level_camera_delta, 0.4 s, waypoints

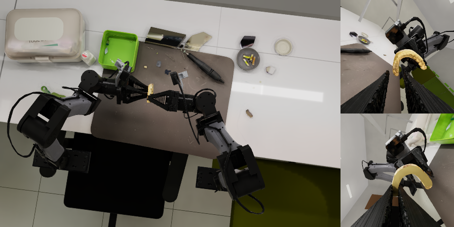R -66 1115 201, -99 0 13, 2 99 17, 11. L -88 1162 230, 99 -2 -15, -13 -65 -75, 32. Camera 1337, 0 99 13, 100 0 0

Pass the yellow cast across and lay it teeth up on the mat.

R500500500500500500489 L510499500500496500499
